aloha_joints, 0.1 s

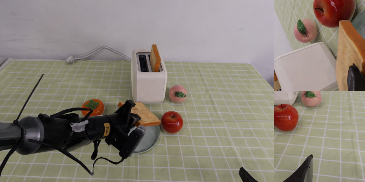R joints 2 -1 1 9 25 -11, 171 -279 131, 92 11 -37, 11 -99 0, 100. L joints -34 95 -42 35 -17 67, 332 25 113, 59 -59 -55, -32 46 -83, 13. Camera 10 31 532, 74 -2 -68, -1 -100 2
[-0.589, 1.654, -0.730, 0.612, -0.299, 1.161, 0.13, 0.039, -0.012, 0.022, 0.156, 0.444, -0.199, 1.00]

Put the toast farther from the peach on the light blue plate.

[-0.601, 1.681, -0.717, 0.512, -0.314, 1.251, 0.10, 0.081, 0.173, -0.037, 0.171, 0.392, -0.203, 1.00]
